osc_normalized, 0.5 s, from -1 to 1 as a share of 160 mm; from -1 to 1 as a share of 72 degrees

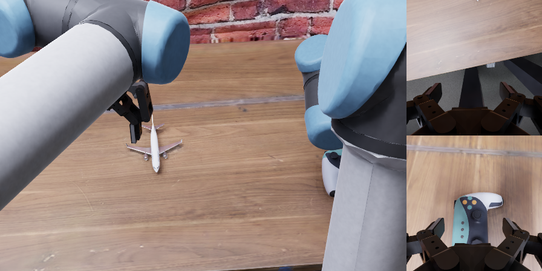R 509 -324 86, 3 -49 -87, -100 -7 0, 85. L 369 174 302, -11 2 -99, -22 -98 0, 85. Camera -193 76 845, 71 -7 -70, -9 -100 0

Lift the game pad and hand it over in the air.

[0.004, 0.021, -0.009, 0.000, 0.000, 0.000, -1.00, 0.051, -0.113, -0.025, 0.002, 0.021, 0.084, -1.00]
